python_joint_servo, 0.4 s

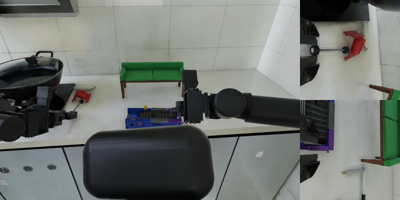R joints -105 -55 99 -123 -134 8 -74, 548 -164 83, 75 -7 -66, -9 -100 1, 22. L joints -96 69 -103 -93 95 17 10, 664 341 18, 84 -21 -50, -24 -97 0, 21. Camera -67 20 562, 83 -7 -55, -8 -100 0
right.servo_j([-1.839, -0.961, 1.731, -2.145, -2.335, 0.144, -1.297])
right.gripper.move(0.022)
left.servo_j([-1.680, 1.197, -1.798, -1.615, 1.657, 0.302, 0.173])
left.gripper.move(0.021)

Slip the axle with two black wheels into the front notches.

right.gripper.move(0.023)
left.servo_j([-1.777, 1.233, -1.747, -1.765, 1.766, 0.424, 0.332])
left.gripper.move(0.000)
